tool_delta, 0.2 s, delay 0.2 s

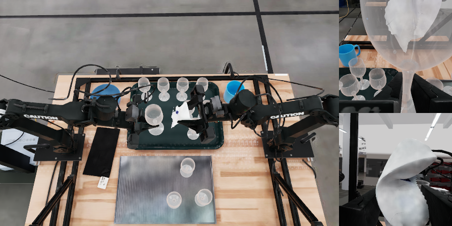R 21 636 288, -95 -26 -17, -17 -4 99, 39. L -58 736 300, 94 35 0, 1 0 -100, 8. Camera 1047, -1 91 42, 100 1 0

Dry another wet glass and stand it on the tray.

R502501505500500500496 L499502500502502499492
